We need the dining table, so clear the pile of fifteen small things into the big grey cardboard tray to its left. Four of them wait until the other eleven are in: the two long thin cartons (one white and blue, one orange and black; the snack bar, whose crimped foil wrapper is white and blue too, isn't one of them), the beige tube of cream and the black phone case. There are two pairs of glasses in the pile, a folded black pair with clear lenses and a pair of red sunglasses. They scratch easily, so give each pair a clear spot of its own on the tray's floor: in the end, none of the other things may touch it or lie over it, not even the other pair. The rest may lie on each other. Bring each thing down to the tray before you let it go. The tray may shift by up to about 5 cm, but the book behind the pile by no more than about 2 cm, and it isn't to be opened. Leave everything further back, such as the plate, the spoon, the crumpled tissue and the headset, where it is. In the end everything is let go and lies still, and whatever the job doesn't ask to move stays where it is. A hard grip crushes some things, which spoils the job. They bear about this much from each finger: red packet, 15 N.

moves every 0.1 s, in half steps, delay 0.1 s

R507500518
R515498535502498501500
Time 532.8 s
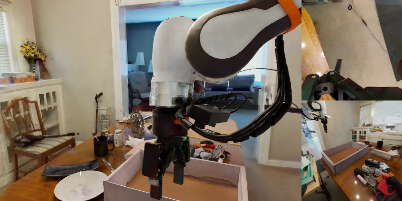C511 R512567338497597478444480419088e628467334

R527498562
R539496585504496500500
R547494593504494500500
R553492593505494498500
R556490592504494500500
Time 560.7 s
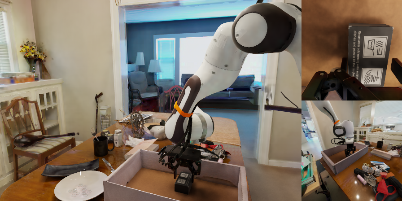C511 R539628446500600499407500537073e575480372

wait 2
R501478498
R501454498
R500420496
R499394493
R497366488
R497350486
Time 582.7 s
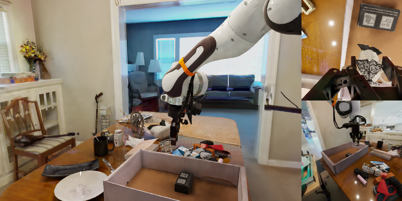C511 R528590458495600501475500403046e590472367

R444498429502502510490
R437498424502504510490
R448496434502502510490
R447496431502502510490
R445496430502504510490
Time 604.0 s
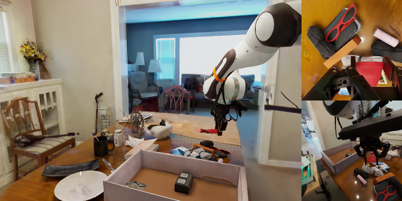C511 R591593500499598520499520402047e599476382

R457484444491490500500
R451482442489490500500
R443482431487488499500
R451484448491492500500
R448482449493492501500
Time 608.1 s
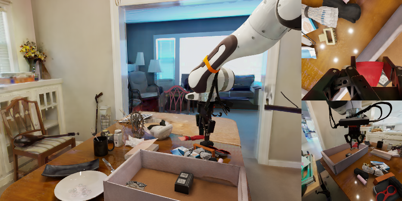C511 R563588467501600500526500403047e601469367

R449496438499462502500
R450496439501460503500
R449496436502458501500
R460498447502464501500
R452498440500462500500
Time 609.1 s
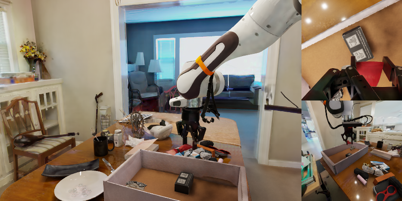C511 R543590446501600500567500426047e601467359

R451498442499462502500
R448498440499458502500
R457498448499466502500
R454506445499462502500
R451512443499456502500
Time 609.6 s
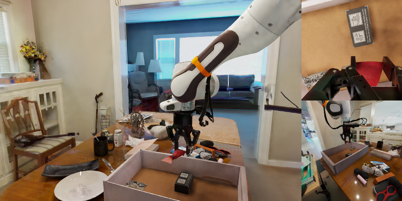C511 R534591436501600500582500443047e600467356

R455536448499460502500
R457558453499468502500
R468564464499478502500
R477580483498486499500
R481590498498492499500
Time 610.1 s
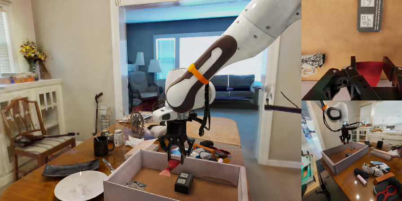C511 R527597427500600501592500460047e597468357

R483600510
R484580511
R486584507
R487582505
R487582505
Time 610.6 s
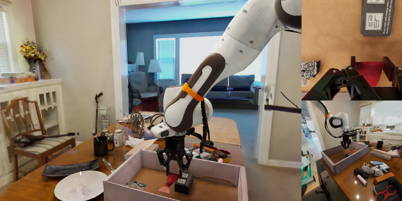C511 R526612427501600501593500462047e590471364

R488566503
R488562503
R488552503
R487546505
R487540505
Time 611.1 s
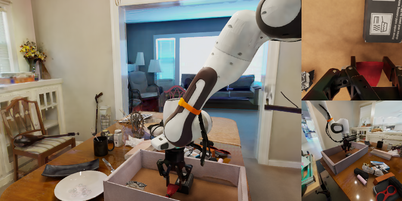C511 R526623427501600501593500463047e584475369

R488536503
R490530502
R491528500
R494526499
R496522500
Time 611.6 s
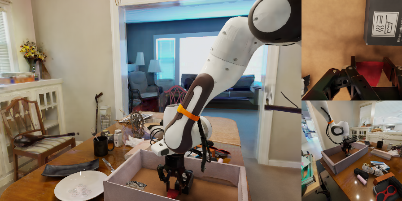C511 R526628427501600501593500463047e581477372

R496520500
R495520502
R495516502
R493514501
R493510501497500503516
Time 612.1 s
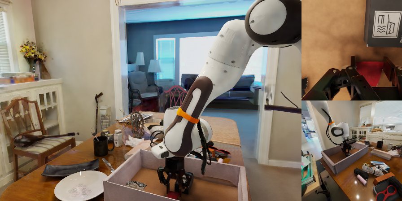C511 R526631426501600501593500463047e580478373

R493508501497500503516
R495508502497500501513
R497508503
R496508505
R496506505
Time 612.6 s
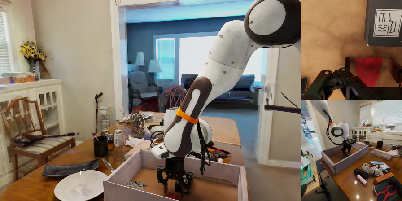C511 R526631426500600501593500463063e579478373

R495504507
R495502507
R498500505
hold
hold
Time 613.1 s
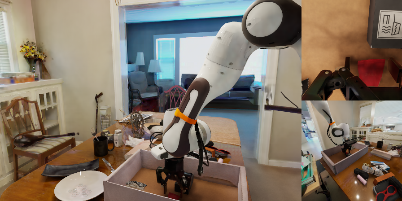C511 R525632427500600500593500463063e579479374

hold
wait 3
R502498496
R500498496
R500498496
R502498496
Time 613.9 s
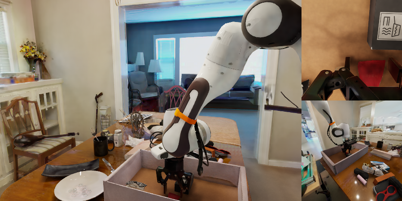C511 R525632427500600500593500463063e578479374

hold
hold
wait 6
R500476500
R500454500
R500420500
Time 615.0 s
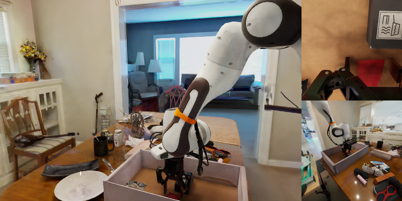C511 R525631426500600500593499463063e579478373

R500396500
R502368501
R506352501
R513346515502502501485
R519348530504502502485
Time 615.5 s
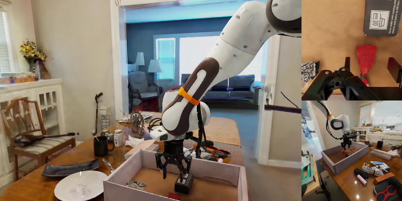C511 R525612427500600499593500464062e588472365

R530390557504504500488
R538432578
R540470592
R540496603502502496500
R538508608
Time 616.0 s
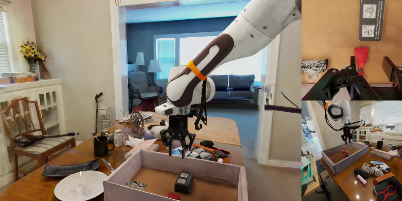C511 R530593436498600500592502461048e598468358

R534514611
R520516585
R519516587
R518516589499500497500
R524514600
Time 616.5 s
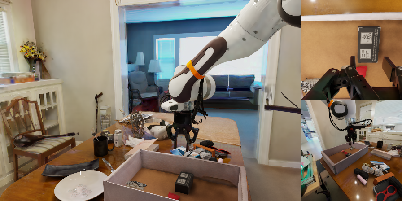C511 R536593451499600501592501460048e595470364

R518514582
R519514587
R518514589498502499500
R520514598
R515514581
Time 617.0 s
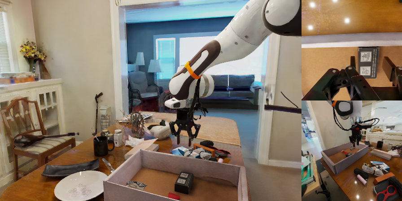C511 R541593464500600501591500459048e592473371

R517518586
R517520590497502501500
R521520601
R517520582
R519526587
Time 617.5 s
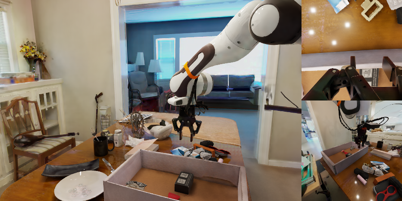C511 R546594479500600501591500458048e590477379

R520530589497502501500
R524534600
R518530582
R519536587
R520542589499502502500
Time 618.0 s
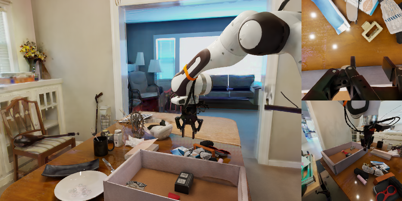C511 R551596490500600500590500457048e588483387

R522546599
R517542580
R518544578
R514542572
R513538569
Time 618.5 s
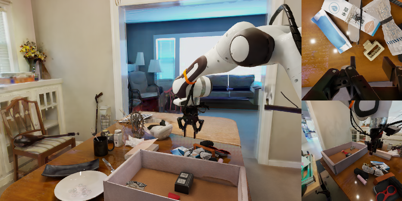C511 R555600502501600501590500456048e586490395

R511536564499502502500
R510536557
R507532544
R505530539
R504526535
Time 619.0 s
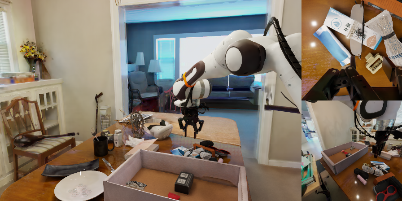C511 R557603510501600501589499455048e586496401

R505526533
R507526534
R508528532
R508528532
R506526527
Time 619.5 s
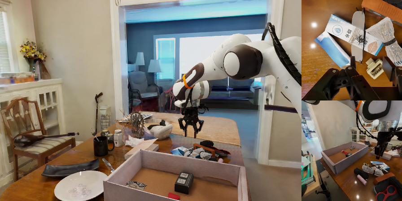C511 R558604514501600501589499455048e586499403

R504524521
R502522516
R501520513
R500518511
R499512508
